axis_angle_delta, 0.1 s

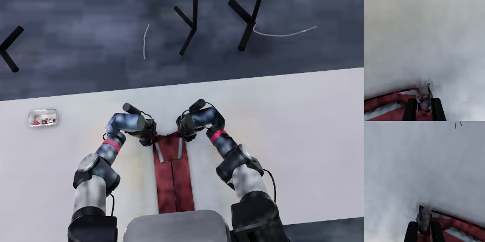R 463 -46 29, 13 36 -92, -93 -28 -24, 11. L 455 84 28, 6 -33 -94, 97 -22 14, 12. Camera 1 -30 1305, 37 -2 -93, -10 -100 -2

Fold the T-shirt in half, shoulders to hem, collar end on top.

right position: -0.3 0.0 1.6; rotation: -0.80 0.56 -0.22 0.1; gripper: 0.7
left position: -0.3 0.0 1.6; rotation: -0.22 -0.63 -0.75 0.1; gripper: 0.8
